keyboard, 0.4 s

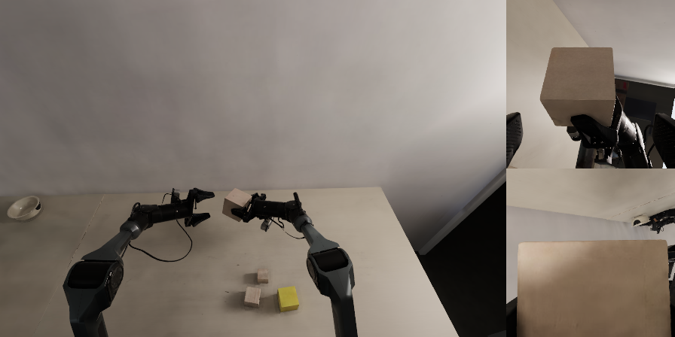R -60 774 562, -88 32 35, -44 -26 -86, 79. L -172 728 532, 85 32 42, 26 -95 20, 100. Camera 950, -1 71 70, 100 1 0

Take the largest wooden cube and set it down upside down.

R> w1 x42 L> d1
